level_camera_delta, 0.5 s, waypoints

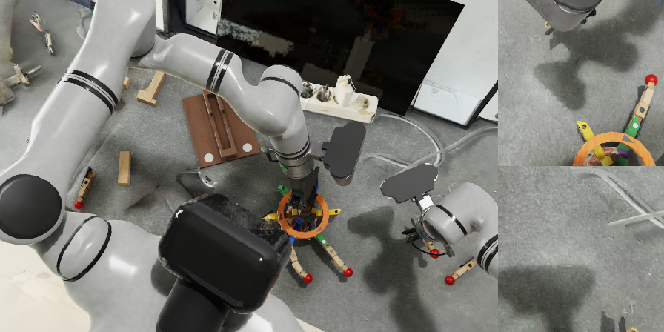R 363 942 235, 22 96 18, 92 -27 29, 15. L 114 843 277, 23 97 -11, -44 0 -90, 24. Camera 1013, 0 93 38, 100 0 0

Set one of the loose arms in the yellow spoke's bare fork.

R459488504483463509485 L500500500499534500476
